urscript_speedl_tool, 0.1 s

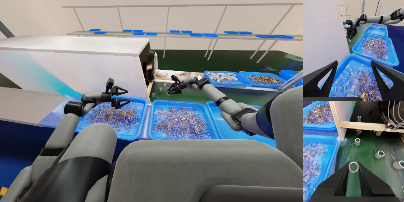R 138 442 524, -81 58 0, 1 1 100, 23. L -149 352 377, 91 26 33, 34 0 -94, 89. Base. Camera 501, 0 72 69, 100 0 0

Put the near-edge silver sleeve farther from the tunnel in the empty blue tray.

speedl(in_tool([0.033, -0.022, -0.137, -0.20, 0.02, 0.03]), a=5) # right
rq_move(218) # right
speedl(in_tool([0.000, 0.000, 0.000, 0.00, 0.00, 0.00]), a=5) # left
rq_move(3) # left
set_base([0.000, 0.000, 0.01])
